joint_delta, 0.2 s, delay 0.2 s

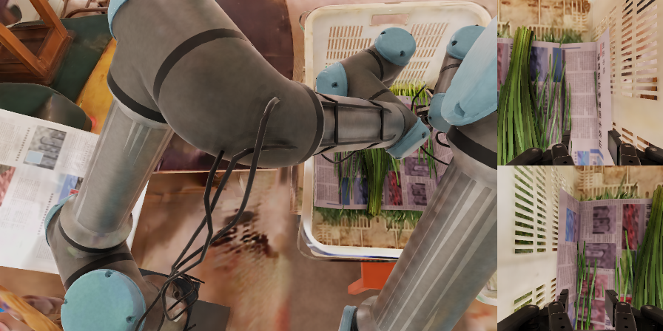R joints 79 -52 108 -150 -100 -21, 601 -300 117, 3 -18 -98, -17 97 -18, 45. L joints 45 -46 91 -126 -84 -55, 558 -57 119, -3 18 -98, -16 97 19, 45. Camera 51 -7 962, 37 19 -91, 23 -97 -11

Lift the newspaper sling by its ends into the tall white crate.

R494455495556514495501 L504461505521492505501
